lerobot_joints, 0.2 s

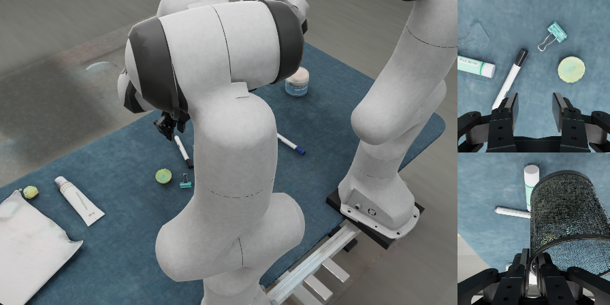R joints -3 -3 4 -149 67 133 -2, 439 -124 182, 13 68 -72, -99 12 -7, 7. L joints -23 -2 0 -147 5 150 97, 434 68 160, 11 0 -99, -17 99 -2, 34. Camera -274 504 963, 51 -45 -74, -66 -75 0
{"right_j1.pos": -3.0, "right_j2.pos": -3.5, "right_j3.pos": 4.4, "right_j4.pos": -149.0, "right_j5.pos": 67.0, "right_j6.pos": 132.6, "right_j7.pos": -1.6, "right_grip.pos": 8, "left_j1.pos": -22.8, "left_j2.pos": -2.3, "left_j3.pos": -0.4, "left_j4.pos": -147.2, "left_j5.pos": 5.3, "left_j6.pos": 150.4, "left_j7.pos": 97.2, "left_grip.pos": 40}

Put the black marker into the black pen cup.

{"right_j1.pos": -4.9, "right_j2.pos": -2.8, "right_j3.pos": 2.3, "right_j4.pos": -149.2, "right_j5.pos": 66.5, "right_j6.pos": 130.7, "right_j7.pos": -4.5, "right_grip.pos": 0, "left_j1.pos": -23.4, "left_j2.pos": 1.6, "left_j3.pos": -0.8, "left_j4.pos": -146.2, "left_j5.pos": 5.5, "left_j6.pos": 154.1, "left_j7.pos": 102.4, "left_grip.pos": 40}
